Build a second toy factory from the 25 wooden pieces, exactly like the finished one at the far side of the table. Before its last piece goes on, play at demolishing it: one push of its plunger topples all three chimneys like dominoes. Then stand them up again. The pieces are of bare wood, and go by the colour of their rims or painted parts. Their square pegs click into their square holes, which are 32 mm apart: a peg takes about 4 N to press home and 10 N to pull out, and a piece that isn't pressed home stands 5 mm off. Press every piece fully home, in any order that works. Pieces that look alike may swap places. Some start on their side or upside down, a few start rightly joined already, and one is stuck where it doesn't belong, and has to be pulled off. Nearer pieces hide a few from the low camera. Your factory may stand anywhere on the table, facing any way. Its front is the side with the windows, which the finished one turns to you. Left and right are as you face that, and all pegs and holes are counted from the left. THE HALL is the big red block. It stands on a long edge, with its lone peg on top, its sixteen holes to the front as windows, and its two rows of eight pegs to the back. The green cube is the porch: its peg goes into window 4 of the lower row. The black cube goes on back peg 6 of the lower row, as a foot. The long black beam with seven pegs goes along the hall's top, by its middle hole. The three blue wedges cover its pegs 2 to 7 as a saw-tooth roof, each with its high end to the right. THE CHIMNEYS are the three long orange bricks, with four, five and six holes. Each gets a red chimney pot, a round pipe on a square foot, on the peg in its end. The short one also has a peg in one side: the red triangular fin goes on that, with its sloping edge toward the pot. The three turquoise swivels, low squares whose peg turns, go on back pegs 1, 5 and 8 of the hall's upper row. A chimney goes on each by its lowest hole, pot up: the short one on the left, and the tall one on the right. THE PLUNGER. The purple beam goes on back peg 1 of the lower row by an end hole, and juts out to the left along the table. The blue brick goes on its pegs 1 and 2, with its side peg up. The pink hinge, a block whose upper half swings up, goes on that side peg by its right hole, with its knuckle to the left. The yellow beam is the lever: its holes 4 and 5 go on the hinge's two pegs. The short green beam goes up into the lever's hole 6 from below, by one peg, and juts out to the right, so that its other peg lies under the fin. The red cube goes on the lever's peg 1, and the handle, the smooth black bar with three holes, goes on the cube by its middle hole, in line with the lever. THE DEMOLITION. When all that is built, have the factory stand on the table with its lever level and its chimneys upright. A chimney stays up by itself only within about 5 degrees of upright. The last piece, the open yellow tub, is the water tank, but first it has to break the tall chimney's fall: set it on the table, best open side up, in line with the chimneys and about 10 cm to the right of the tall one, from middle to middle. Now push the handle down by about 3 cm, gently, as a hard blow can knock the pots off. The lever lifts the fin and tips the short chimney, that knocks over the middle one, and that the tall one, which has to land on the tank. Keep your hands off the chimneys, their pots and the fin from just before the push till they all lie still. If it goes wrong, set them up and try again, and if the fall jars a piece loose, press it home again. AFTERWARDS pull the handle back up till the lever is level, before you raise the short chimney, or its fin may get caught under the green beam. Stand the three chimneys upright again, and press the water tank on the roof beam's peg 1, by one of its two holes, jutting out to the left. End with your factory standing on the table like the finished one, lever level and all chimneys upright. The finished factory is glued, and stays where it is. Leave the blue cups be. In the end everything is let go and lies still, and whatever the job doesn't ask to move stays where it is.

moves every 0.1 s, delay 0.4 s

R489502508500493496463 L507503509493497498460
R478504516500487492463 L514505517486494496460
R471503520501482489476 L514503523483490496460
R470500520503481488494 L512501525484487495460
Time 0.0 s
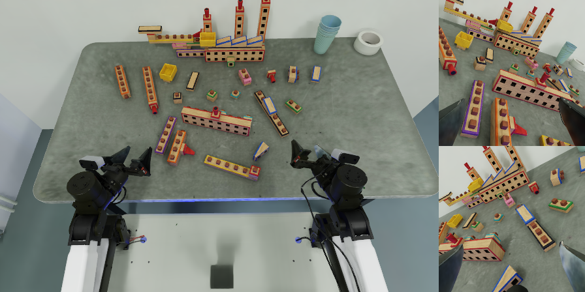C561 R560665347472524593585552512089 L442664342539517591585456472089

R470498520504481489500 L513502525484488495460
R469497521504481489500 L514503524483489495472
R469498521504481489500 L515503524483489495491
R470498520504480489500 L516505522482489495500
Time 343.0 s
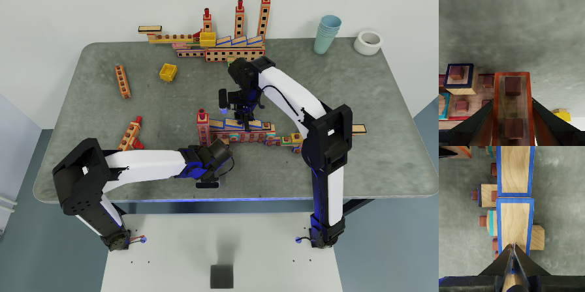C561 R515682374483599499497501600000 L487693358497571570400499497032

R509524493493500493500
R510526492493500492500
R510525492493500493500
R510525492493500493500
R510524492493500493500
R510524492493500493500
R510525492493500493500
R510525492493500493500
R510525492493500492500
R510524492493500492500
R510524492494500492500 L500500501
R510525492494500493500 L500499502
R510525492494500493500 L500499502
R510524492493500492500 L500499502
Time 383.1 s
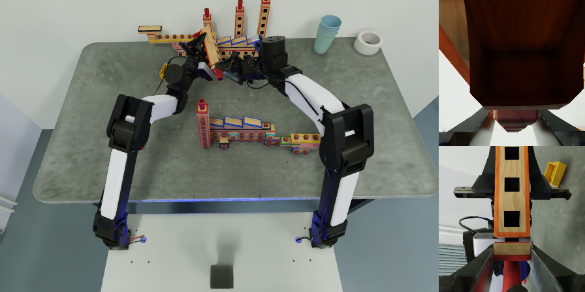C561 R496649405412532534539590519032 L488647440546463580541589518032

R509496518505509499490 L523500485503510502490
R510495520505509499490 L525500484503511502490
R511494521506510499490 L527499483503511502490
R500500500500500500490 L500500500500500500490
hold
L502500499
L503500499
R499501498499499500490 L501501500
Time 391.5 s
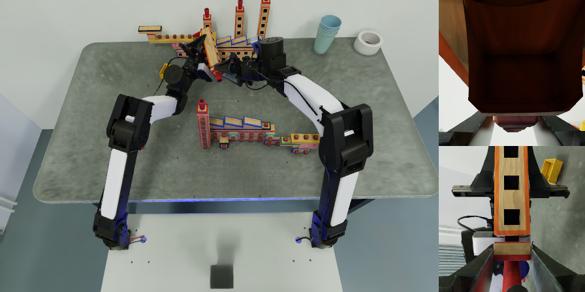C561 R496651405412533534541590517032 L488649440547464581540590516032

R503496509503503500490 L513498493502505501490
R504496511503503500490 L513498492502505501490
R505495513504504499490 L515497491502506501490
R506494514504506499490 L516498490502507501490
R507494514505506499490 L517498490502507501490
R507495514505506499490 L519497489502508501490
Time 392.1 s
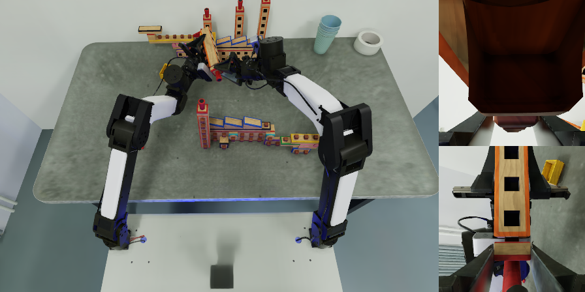C561 R495651405412533534540590517032 L487649440546464581540590517032

R507495514505506499490 L521497488503508501490
R508494516505507499490 L522497486503509502490
R509493517506507499490 L524496485503510502490
R510492519507508499490 L526496484503510502490
R500500500500500500490 L500500500500500500490
hold
L502500499
R501499502 L502500499
R500501499499500500490 L500500500
R498502496498498500490 L499500501500499500490
R497502494498497500490 L498501502
R498502495 L498501501499499500490
R498502497 L496501502499498499490
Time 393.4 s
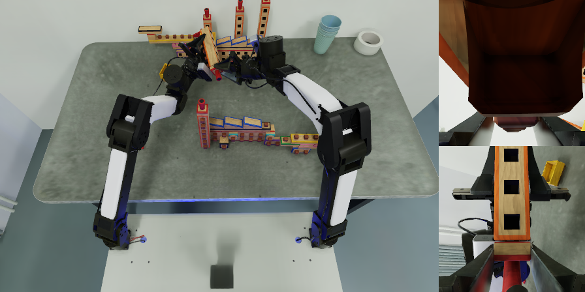C561 R495650406412533533540590517031 L487648440546464581540590517032

R498502497 L494502504498497499490
R498501497 L493501505499497499490
R498501497 L494501504499497499490
R498501497 L495501503
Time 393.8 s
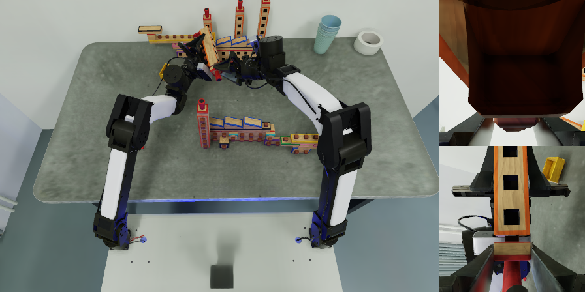C561 R495651405411533532540590516031 L487648441546464581540590517032

R498501497 L496501503
R498501497 L496500503
R499501498 L496500503
L496501502
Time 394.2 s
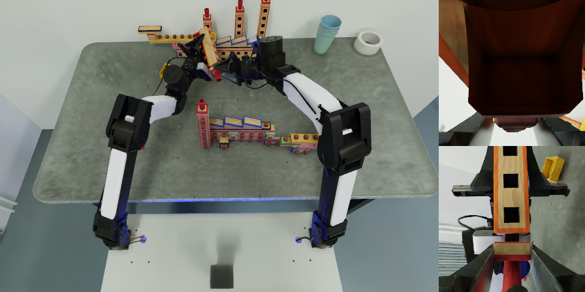C561 R495651405411533532540590516031 L486649441545464582540590517032

L497501502
hold
R502499502
R502499502
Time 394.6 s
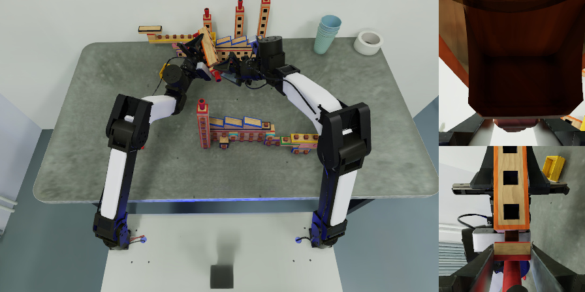C561 R494651404411534531540590516032 L485649441544464583540590518032

R502499502
R501499502
R501500501
hold
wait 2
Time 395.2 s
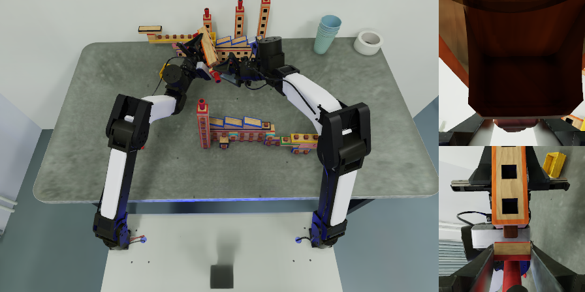C561 R494651404411534531540590516032 L485649441543464583540590518032

hold
R501500497 L507500497500503501490
R502501495 L511499494500505501490
R501499495 L510499495501505501490
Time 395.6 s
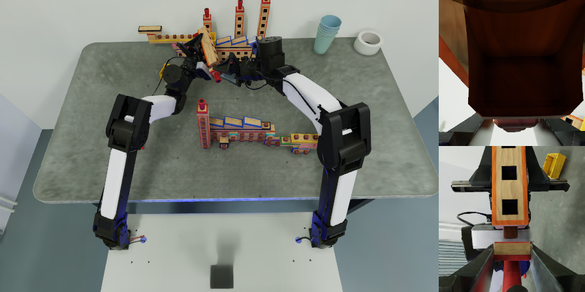C561 R494651404411533531540590516032 L485649441543464583541590518032

R501497494 L507499496501503501490
R502498492 L503498498
R501498493 L501499499
R501498497
R501498499 L501499499
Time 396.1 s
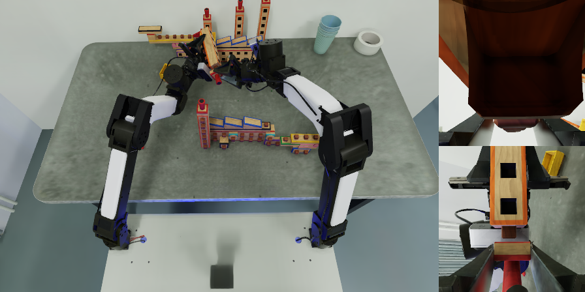C561 R495652403411534531540590516032 L488649440546465581541590516032

R502498500 L501499499
R503497500
R504497500501500499490
R503496499
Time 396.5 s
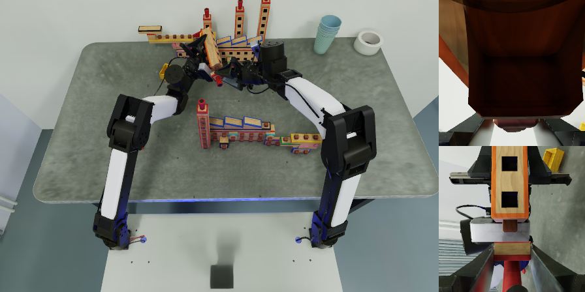C561 R496652401411534531540590516032 L488649440547465581541590516032

R503496499
R503495500
R503495500501499500490
R502494499
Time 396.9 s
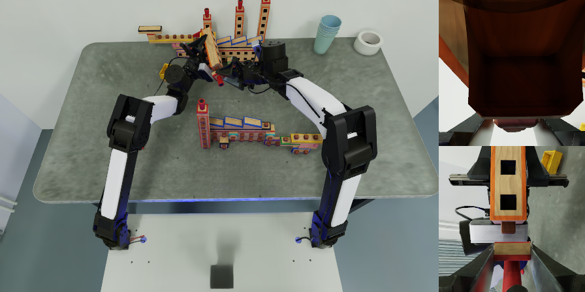C561 R497652401411534531540590516031 L489649440547465581540590516032

R501495499
R500495499
R499495498
R499496498
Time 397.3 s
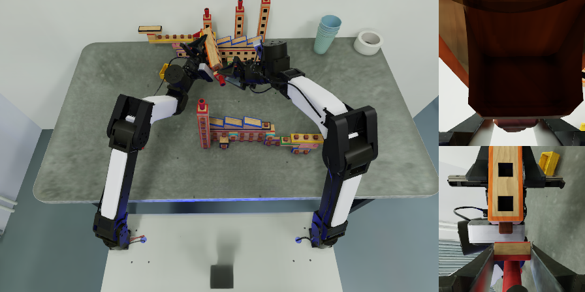C561 R498652401412535532541590517031 L489649440547465581540590516032

R499496498
R499496498
R499497499
R500498499
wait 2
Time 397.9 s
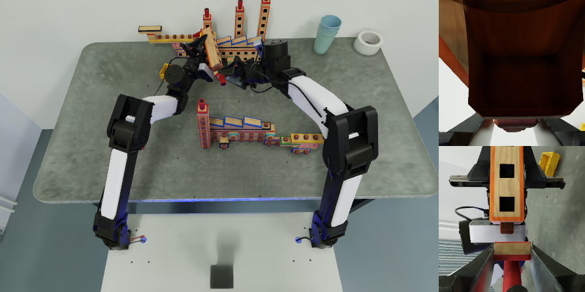C561 R498652401412535531541590517032 L489649440547465581540590516032

hold
hold
R498500499
R497500498
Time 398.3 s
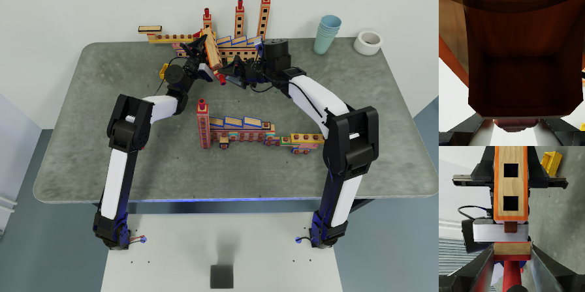C561 R498651401411534531541590518032 L489649440547465581540590516032

R496500498
R495501498
R497501500
R499501502
R501501504500502500490
R501501504
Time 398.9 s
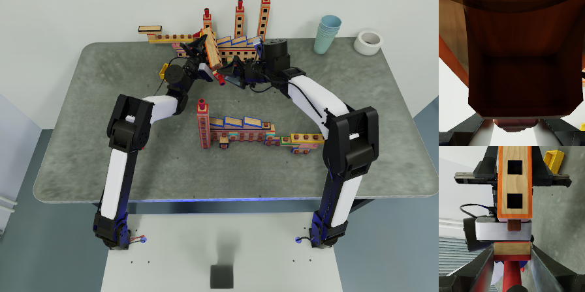C561 R497650400411534530540590518032 L489649440547465581540590516032

R501500505500503500490
R501501505500503501490
R501501506500504501490
R501501505500503500490
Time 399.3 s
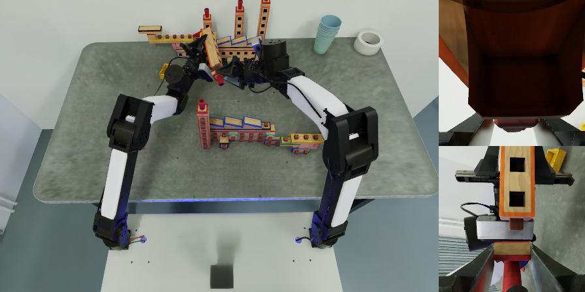C561 R497650400411534530540590518032 L489649440547465581540590516032

R501502504
R500502503
R500502503
R500502503
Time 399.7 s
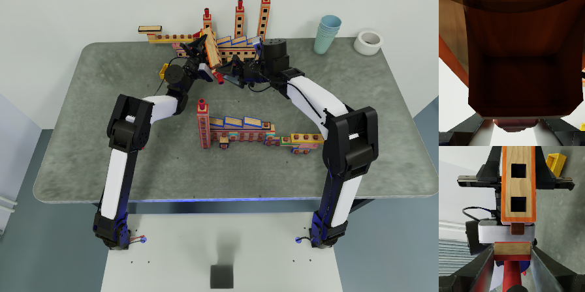C561 R497650401411533532540590518032 L489649440547465581540590516032

R500503504
R500503505
R499503504
R500502505
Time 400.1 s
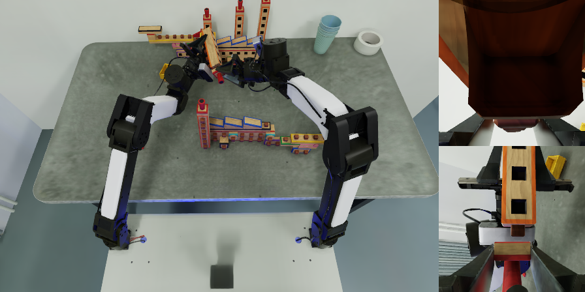C561 R497649402411533533540590518032 L489649440547465581540590516032

R499502505
R499503505
R499503504
R500502503
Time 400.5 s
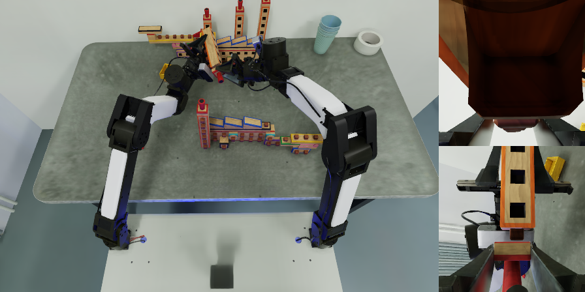C561 R497650403412533533540590518032 L489649440547465581540590516032

R500502502
R500502502
R500502502
R500501502
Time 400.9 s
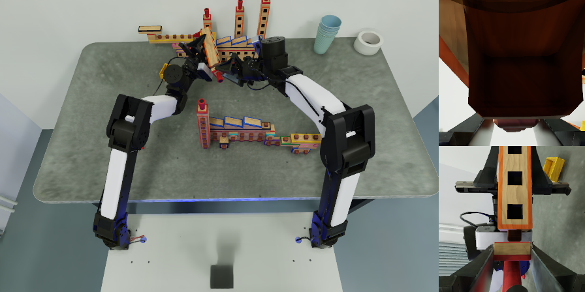C561 R496650403412533533540590518032 L488649440547465581540590516032

hold
hold
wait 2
R500499502 L503500498
R500498504501501501490 L505499497500502500490
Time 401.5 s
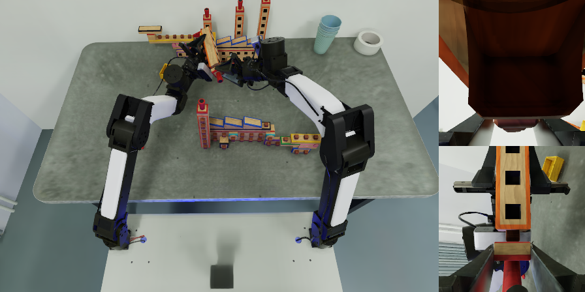C561 R496651404412533533540590517032 L488649440547465581540590516032

R500499506 L505499497
R500498507502502500490 L506499497
R502497510503504500490 L508499496501503500490
R503496509503504500490 L507499496501503500490
R504496510503504499490 L507499496501503500490
R504497509503504499490 L509499494501504501490
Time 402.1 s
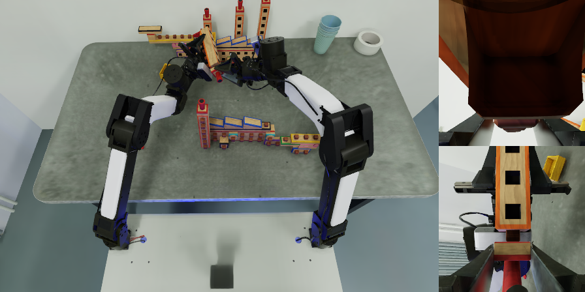C561 R496651404411533533540590517032 L488649440546465581540590516032

R504497508503504499490 L511499493502505501490
R504497510503504499490 L512499493502505501490
R504496511503504499490 L513499492502505501490
R506495514504505499490 L515498491502506501490
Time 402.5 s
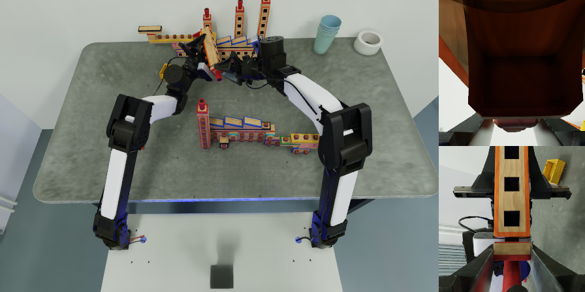C561 R495650405411532533539590517032 L488648440546464581541590516032

R507494516505506499490 L517498490502507502490
R508494516506507499490 L518498489503508502490
R508494515506507499490 L521498487503509502490
R509494515506507499490 L523497486503510502490
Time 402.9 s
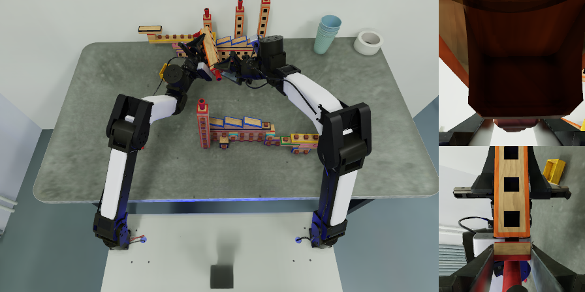C561 R495650405411532533539590517031 L487648440545464582541590517032

R509493517506508499490 L525496485504510502490
R510493519507508499490 L526496483504511502490
R500500500500500500490 L500500500500500500490
hold
L502500499
L502500499
R502499503501501500490 L505499497501502500490
R503498506502502500490 L507499496
R503498506502502499490 L507499496
R504497508503503499490 L510498494501504501490
R506496510504504499490 L513498492502505501490
R506496510504504499490 L514498492502506501490
R507495512505505499490 L516497490502507501490
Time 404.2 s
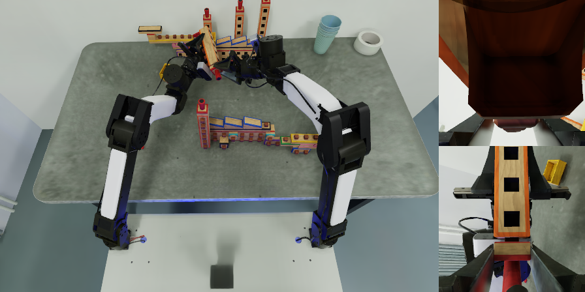C561 R495650406411532533539590517031 L486648441544464582541590517032

R508494514506505499490 L518496489503508501490
R508494515506506499490 L518497489503508501490
R509493517507507498490 L521496487503509502490
R511493519507508498490 L523496485503510502490
R511493519507508498490 L524496485503510502490
R511493518507508498490 L526496484504511502490
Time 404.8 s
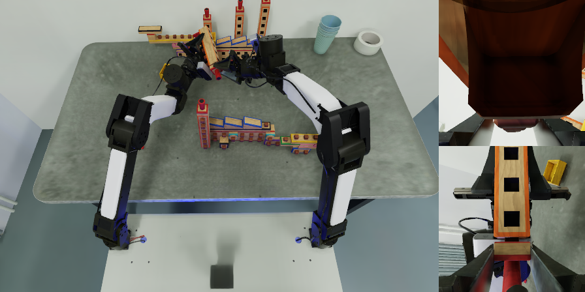C561 R495650406411532533539590517031 L486648441544464582541590517032

R511493518507508498490 L529495482504512502490
R511494518506508499490 L529495482504512502490
R511494518506508499490 L528495482504512502490
R511493518506508499490 L528495482504512502490
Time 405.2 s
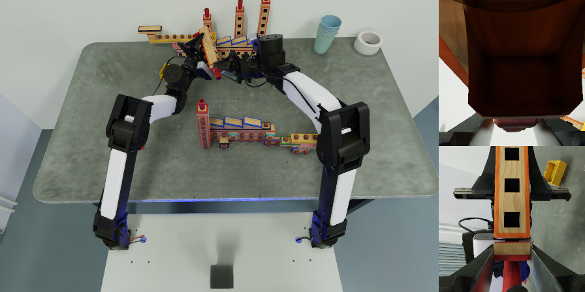C561 R495650406411532533539590518031 L486648441544464582541590517032

R511493518506508499490 L528496482504512502490
R511494518506508499490 L528496482504512502490
R511494518506508499490 L528495482504512502490
R511494518506508499490 L528495482504512502490
R511493518506508499490 L528496482504512502490
R511494518506508499490 L528496482504512502490
R509494516505507499490 L525496484504511502490
R508495514504506499490 L523496486503510502490
R507496511504505499490 L521497487503508502490
R506497510503504499490 L519497488503508501490
R505498508503503499490 L516498490502507501490
R504498505502502499490 L514498491502506501490
R503499503501502500490 L511499493501505501490
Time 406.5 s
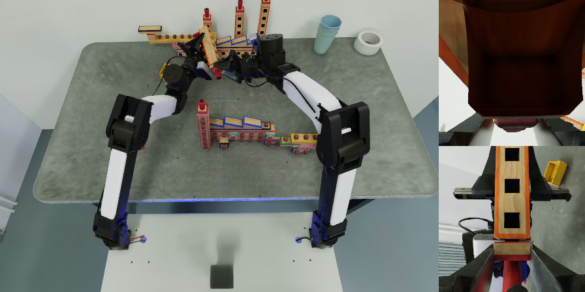C561 R495650406411532532539590519031 L486648441544464582541590517032

R502500502500501500490 L509499494501504501490
R500500500500500500490 L507499496501503500490
R499501498499499500490 L505500498500502500490
R498502496499498500490 L502500499500500500490
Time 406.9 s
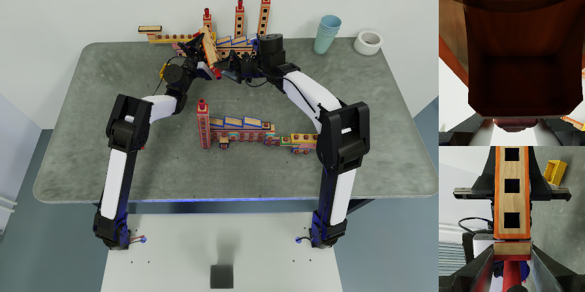C561 R495650406411533532540590518031 L486648441544464582541590517032

R498502494498497500490 L500501500
R498503495 L498501502499499499490
R498502497 L496501503499498499490
R499502497 L494501504499497499490
R499502497 L493502505499497499490
R499502497 L493502505499497499490
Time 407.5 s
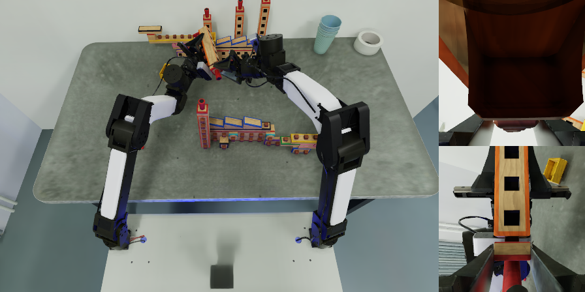C561 R495650406411533531539590518031 L486648441543464583541590517032

R499502497 L494502504
R499502497 L495501504
R499502497 L495501504
R499502497 L495501504
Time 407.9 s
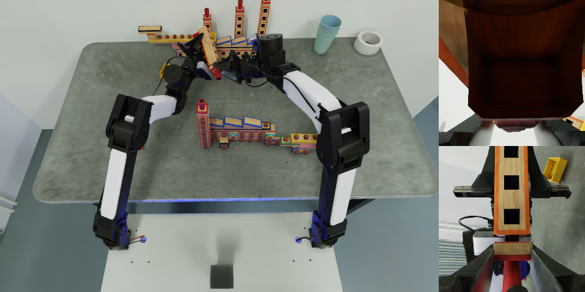C561 R495650406411533531539590518031 L486648441543464583541590517032

R499502498 L495501503
R499502498 L496501502
R499501498 L498500502
hold
R501500502 L500502500
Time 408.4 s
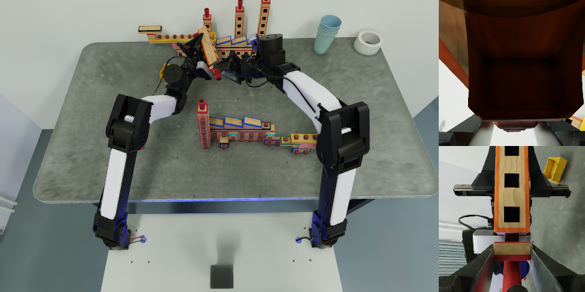C561 R495650406411533531540590518031 L485648441542465584541590517032

R501500502 L500504500
R501499502 L501503500
R501500502 L501502500
hold
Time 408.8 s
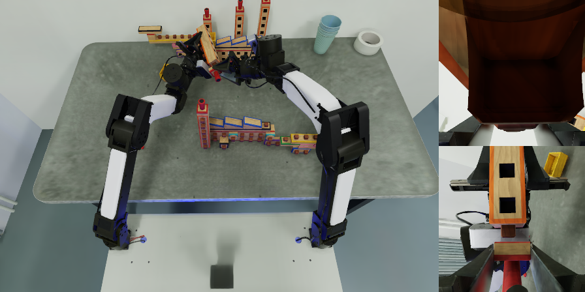C561 R494651405410534529539590517031 L484648442540464584541589518032

hold
hold
hold
hold
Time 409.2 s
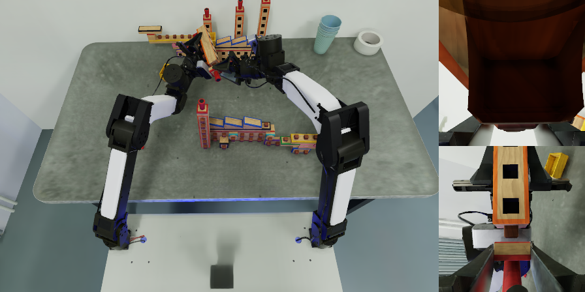C561 R494651405410533529539590518031 L485648442540464584541589518032

R501500497 L509500495501504502490
R502500494 L517500490501508503490
R502499490 L513499492501506503490
R502496488 L506497496501503501490
R506496488 L501496498
R509496487501500499490 L500496499
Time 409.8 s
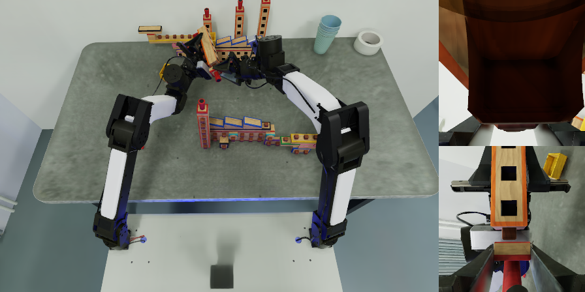C561 R495652404411534529540590517031 L486649441543465583541590517032

R511496488501499498490 L500495499
R511496488 L500495499
R508498490 L499496500
R503497496 L499496500
